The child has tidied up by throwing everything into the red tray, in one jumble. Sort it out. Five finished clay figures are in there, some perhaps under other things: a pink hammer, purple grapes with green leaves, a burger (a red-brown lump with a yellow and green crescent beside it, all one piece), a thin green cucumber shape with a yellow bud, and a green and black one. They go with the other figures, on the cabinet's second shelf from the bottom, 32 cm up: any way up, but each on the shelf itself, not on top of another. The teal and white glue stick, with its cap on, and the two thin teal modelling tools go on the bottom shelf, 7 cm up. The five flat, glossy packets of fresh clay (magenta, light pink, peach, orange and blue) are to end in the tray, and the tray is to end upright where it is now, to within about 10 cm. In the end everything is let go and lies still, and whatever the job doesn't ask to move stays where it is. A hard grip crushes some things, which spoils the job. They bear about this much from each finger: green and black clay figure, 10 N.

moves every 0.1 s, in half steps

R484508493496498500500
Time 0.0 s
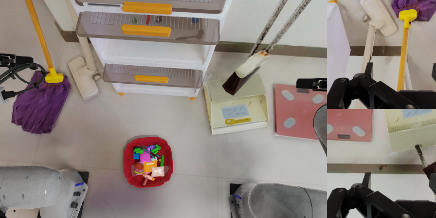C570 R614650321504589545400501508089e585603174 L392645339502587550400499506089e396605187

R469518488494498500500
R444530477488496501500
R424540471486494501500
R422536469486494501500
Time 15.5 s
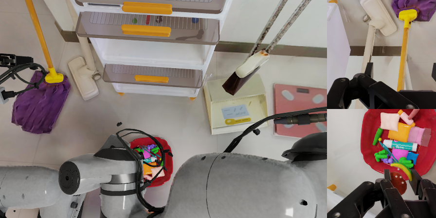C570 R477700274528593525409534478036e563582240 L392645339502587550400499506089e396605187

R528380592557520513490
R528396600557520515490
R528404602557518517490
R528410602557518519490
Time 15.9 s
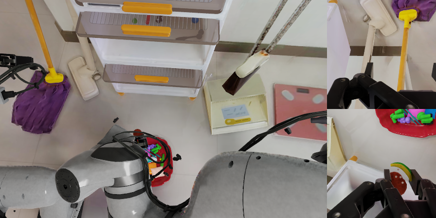C570 R480683289527584547405532496035e571580238 L392645339502587550400499506089e396605187

R530410600557516519490
R532410598557514520490
R532408598556514523490
R532410602556512525490
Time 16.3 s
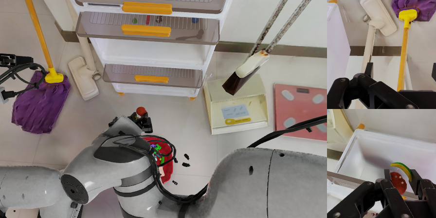C570 R484669305525570567404524511035e576578238 L392645339502587550400499506089e396605187

R533410606554510525490
R530424600548508523490
R530440592539504520490
R525452585533502518490
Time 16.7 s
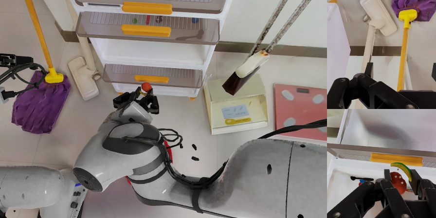C570 R489657321524555580403512521035e580578238 L392645339502587550400499506089e396605187

R518468559525500514490
R514480561521498513490
R510488568517496513490
R511490579517494513490
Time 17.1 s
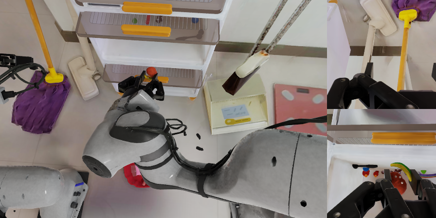C570 R492652332525548584403506525035e582578239 L392645339502587550400499506089e396605187

R508496566513494511490
R508506570509492509490
R504514572506492508490
R505520582504492506490
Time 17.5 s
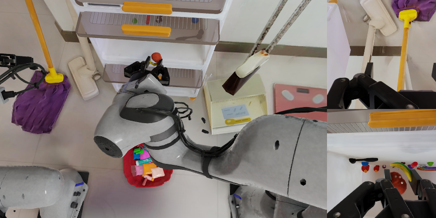C570 R496650344524545586403503526035e582578241 L392645339502587550400499506089e396605187

R500520568504492506490
R498522570502492506490
R492520571502492504490
R490518571502492504490
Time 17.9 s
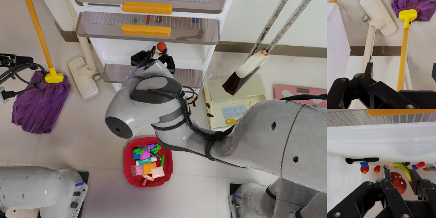C570 R500652354524544586403502526035e581578243 L392645339502587550400499506089e396605187

R487516557502492504490
R485518547502492504490
R482520539502492502490
R482520535502492502490
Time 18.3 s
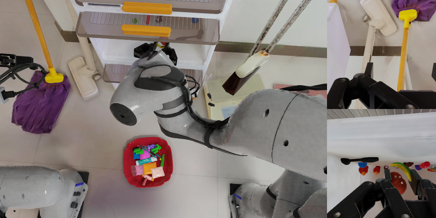C570 R501653361524544586403501526035e578579245 L392645339502587550400499506089e396605187

R482520533502492502490
R480518529502492504490
R480518525500492504490
R479518521500492504490
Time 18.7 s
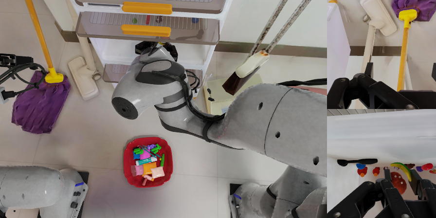C570 R502655365524544586404502526035e577579247 L392645339502587550400499506089e396605187

R481518521502492504490
R481520519502490504490
R481518515502490504490
R481516511502492504490
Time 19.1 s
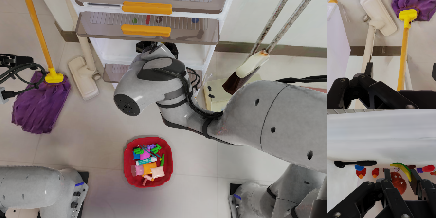C570 R502656368524544586403502526034e576580248 L392645339502587550400499506089e396605187

R480512505502492504490
R478510503502492504514
R478510501502492504512
R478510501502492504512
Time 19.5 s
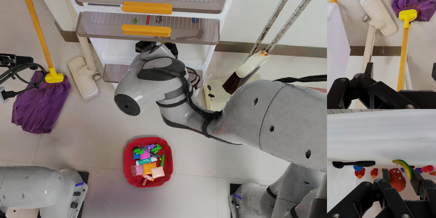C570 R501656368523544587403501525043e575580248 L392645339502587550400499506089e396605187

R482510501500494504507
R490508501
R494504500
hold
